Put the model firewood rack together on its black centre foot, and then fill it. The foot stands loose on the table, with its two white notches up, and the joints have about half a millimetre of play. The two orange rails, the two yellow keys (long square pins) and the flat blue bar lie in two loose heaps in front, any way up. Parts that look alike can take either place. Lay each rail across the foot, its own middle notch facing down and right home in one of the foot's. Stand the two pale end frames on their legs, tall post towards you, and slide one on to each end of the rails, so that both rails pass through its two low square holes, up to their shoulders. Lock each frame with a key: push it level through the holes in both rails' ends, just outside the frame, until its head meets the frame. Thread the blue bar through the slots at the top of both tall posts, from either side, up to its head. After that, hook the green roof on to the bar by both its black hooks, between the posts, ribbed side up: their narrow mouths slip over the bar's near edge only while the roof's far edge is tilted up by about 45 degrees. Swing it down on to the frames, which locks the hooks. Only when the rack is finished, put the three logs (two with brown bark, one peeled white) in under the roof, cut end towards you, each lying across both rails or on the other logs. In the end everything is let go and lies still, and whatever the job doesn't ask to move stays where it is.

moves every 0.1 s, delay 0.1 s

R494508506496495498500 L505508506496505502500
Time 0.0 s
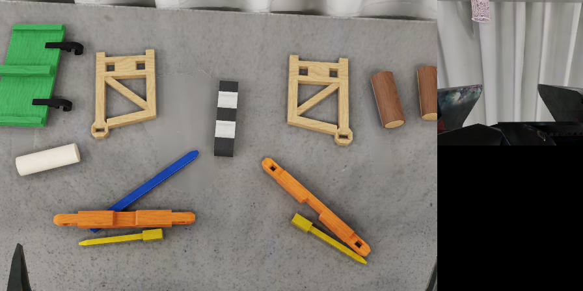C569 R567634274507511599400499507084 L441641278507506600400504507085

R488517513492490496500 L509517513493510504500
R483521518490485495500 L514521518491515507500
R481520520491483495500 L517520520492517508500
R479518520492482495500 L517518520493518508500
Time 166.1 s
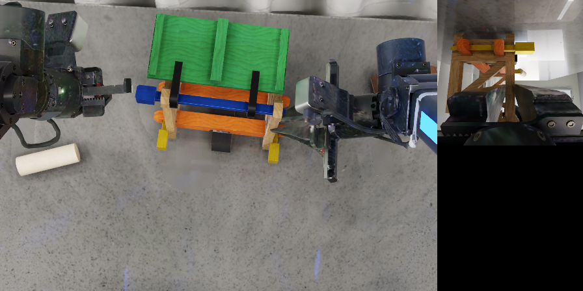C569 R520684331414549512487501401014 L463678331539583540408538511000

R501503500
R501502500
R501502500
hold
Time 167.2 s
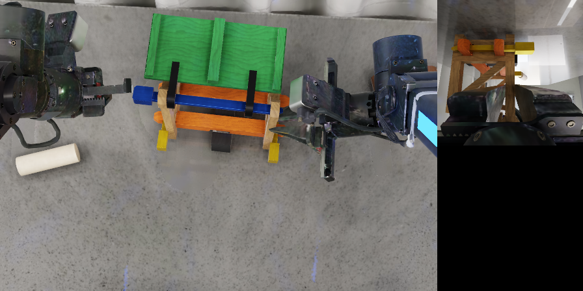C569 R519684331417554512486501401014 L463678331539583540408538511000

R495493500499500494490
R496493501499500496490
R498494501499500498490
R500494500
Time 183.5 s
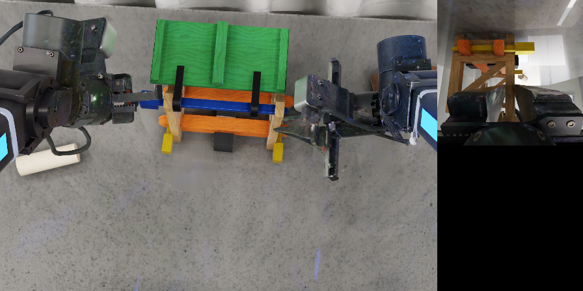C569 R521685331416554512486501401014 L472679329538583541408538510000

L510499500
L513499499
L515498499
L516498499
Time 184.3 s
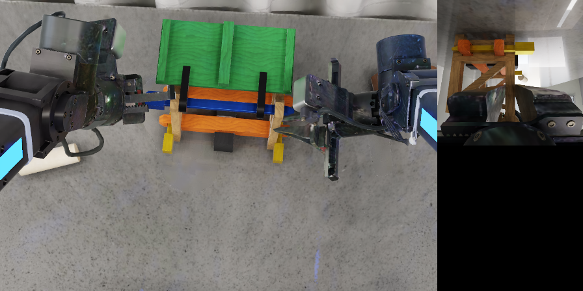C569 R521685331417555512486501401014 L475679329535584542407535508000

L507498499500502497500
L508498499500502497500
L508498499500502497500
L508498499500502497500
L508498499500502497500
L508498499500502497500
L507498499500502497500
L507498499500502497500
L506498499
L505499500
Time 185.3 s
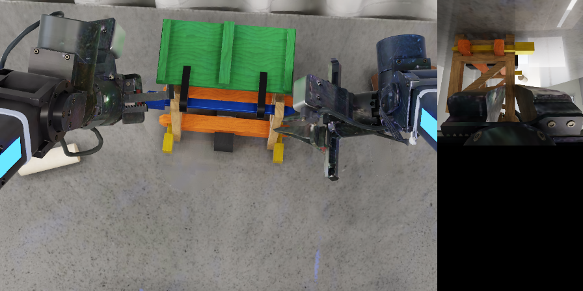C569 R521685331417555512486501401014 L475679329536583542407536508000

L504499500
L503499500
L503499500
L503499500
L503500500
L502500499
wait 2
R499500500500500501490 L503500499
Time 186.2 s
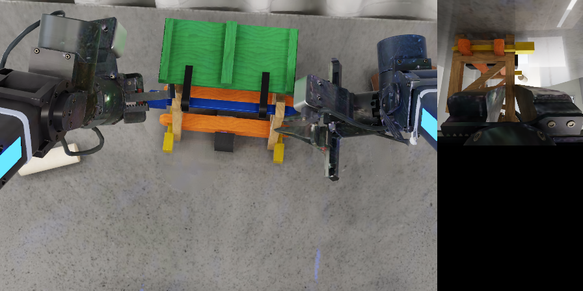C569 R521685331417555512486501401014 L476678329537583542408537509000

R498500500501500502490 L504500499
R498500501501500504490 L506500499
R498500501500500504490 L506500499
R498500501 L505501499
R498500501 L503502499
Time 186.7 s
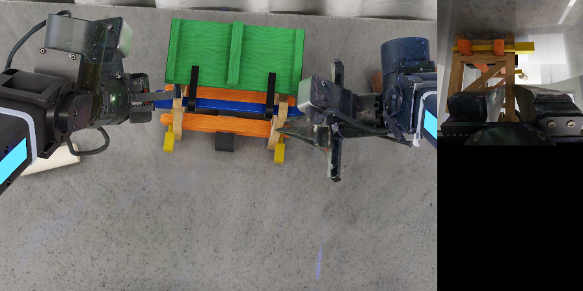C569 R522685331416552513485500401014 L478678329538582542408538509000

R498500501 L503502499
R498500501 L503502499
R498500501 L501502499
R498500501 L499502499
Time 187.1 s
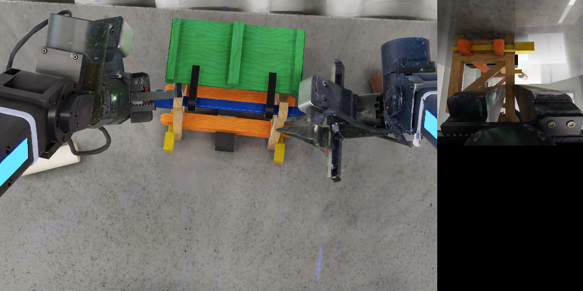C569 R522685331416552513485500401014 L478678329538582542408538509000

R498500501 L499502499
R498500501 L499502499
R498500501 L499502499
R498500501 L499502499
R498500501 L499502499
R498500501 L499502499
R498500501
R498500501
R498500501
R498500501
hold
R498500501
hold
R498500501500500500518 L497499499
R498500501500500500518 L495498500
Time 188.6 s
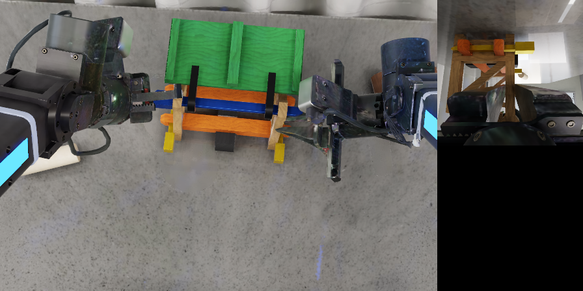C569 R522685331415552513485500401015 L478678329538583542408538509000

R498499500501500501515 L495490500
R499493501 L490481504502498504500
R509487500 L497471509507496508500
R516482499 L506466513511495512500
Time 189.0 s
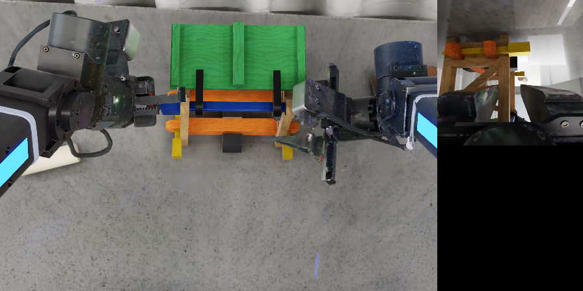C569 R521687331416553512485500401031 L481675327542582539409541512000

R518483493500503500500 L512471515513493516500
R516487487499506498500 L510478515513490518500
R511491489499506498500 L499484516512489516500
R511493485499510496500 L502487518514489516500
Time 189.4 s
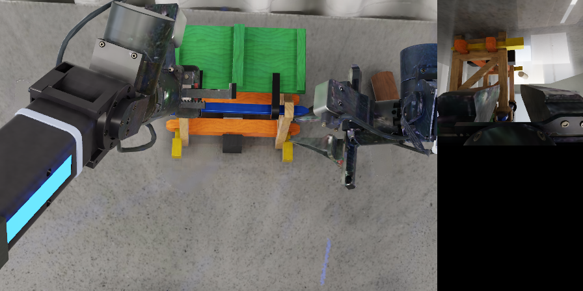C569 R527682328417553516481499402031 L493667329535581548406529519000

R513495479498515494500 L506489520516488517500
R510494486499512495500 L503492517513490514500
R511494488500513495500 L502495518513489514500
R512496481499515494500 L503497521516488516500
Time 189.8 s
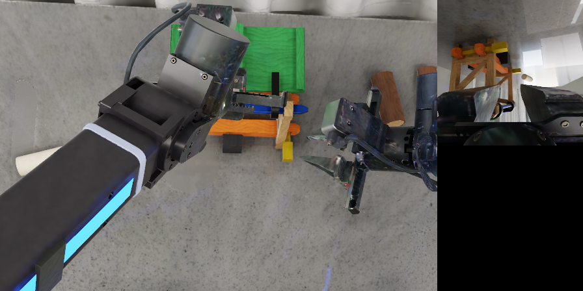C569 R531680320423559525467497406031 L503665331524577559403515520000

R510495485499513495500 L502497518514489514500
R510494488499513495500 L491494514509490509500
R510495485499513494500 L476490516507489506500
R510495485499512494500 L475491515506490505500
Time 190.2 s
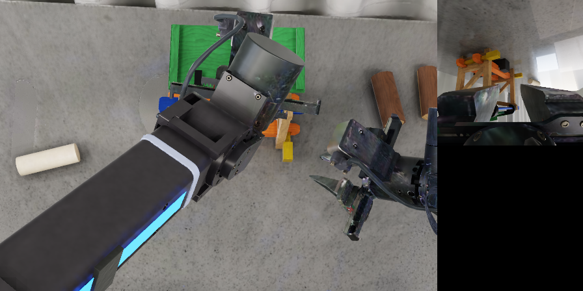C569 R535679312433565535451497413031 L510667333517573566402505519000

R506496493500508497500 L476492513505491505500
R505497494500507497500 L476493512505491505500
R505497493500506497500 L476493512505491505500
R505496493501506497500 L481493509504493505500
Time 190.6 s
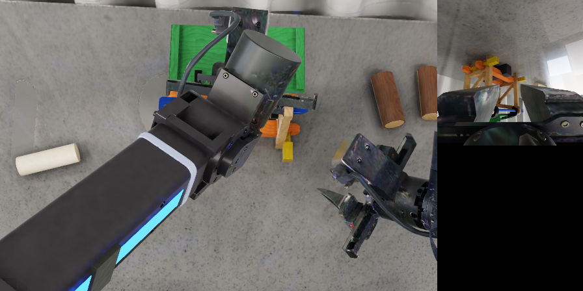C569 R537678308440569541442498419031 L508667335514572568401504516000

R504497494501505498500 L488494506503495503500
R504497495501505498500 L493496503501497502500
R504497496501505498500 L496498502
R503496496501505498500 L498498501
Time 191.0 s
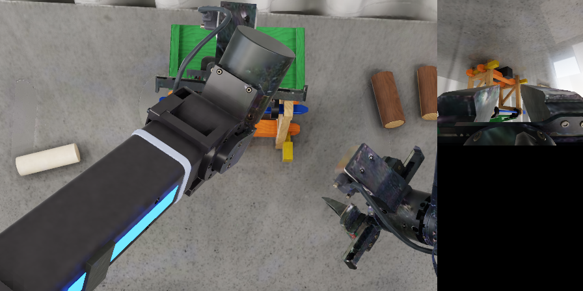C569 R539678305444571544437499422031 L504665336509571570401500512000

R503497496501504498500
R502497499
R501498501
R500497501
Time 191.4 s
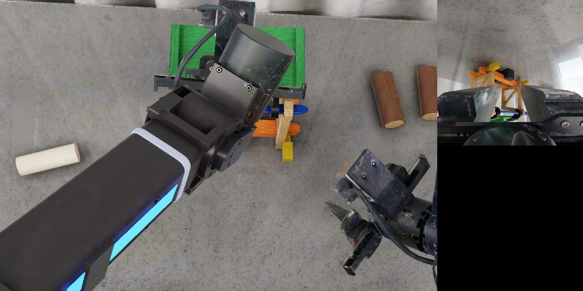C569 R540677303447572546434499425031 L504665336508571570401500511000

R500497501
R501498502
R501498502
R501498501
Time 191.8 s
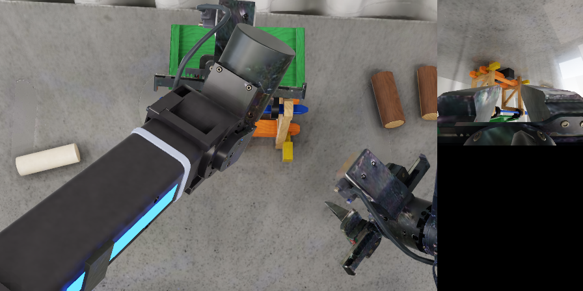C569 R540677303448572546434500425031 L504665336508571570401500511000

hold
hold
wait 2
L500501500500500500534
L500501500500500500534
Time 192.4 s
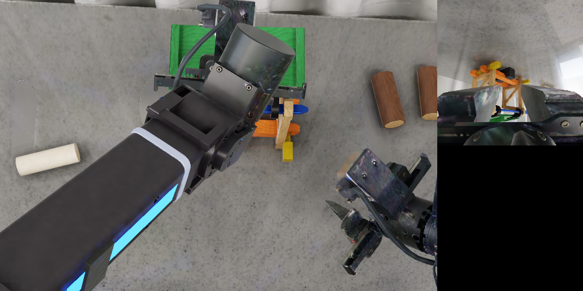C569 R540677303448571547433500425031 L504665336508571570401500511005

L500500500500500500525
L500500500500500500506
hold
hold
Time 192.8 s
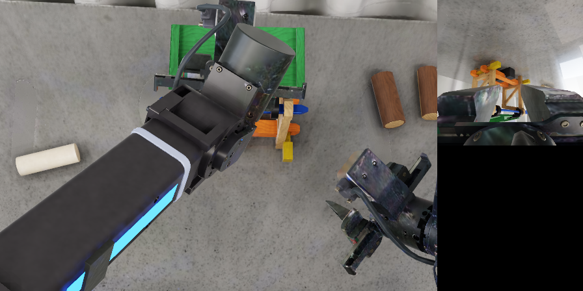C569 R540677303448571547434501425031 L504665336508571570401500511034

hold
L502504501500497500500
L504508503499494500500
L504513504498494500500
L501514503498496501500
L500512503499497501500
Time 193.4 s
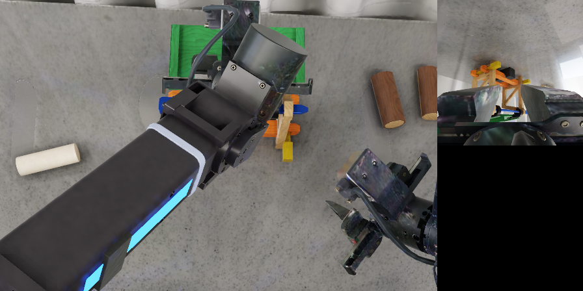C569 R540677303448571547434501425031 L505667338504571570400500506034

L500509503
L500509503
L500508504
L500508505
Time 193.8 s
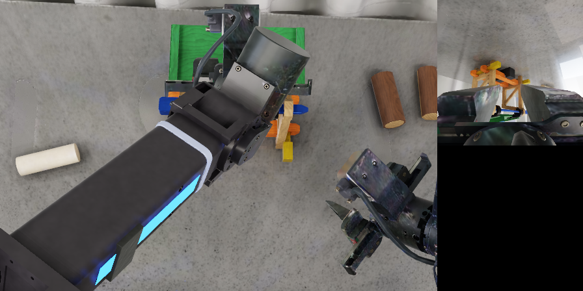C569 R540677303448571547434501425031 L505671339502572570400499504034

L500506505
L499504503
L499502502
L499502501
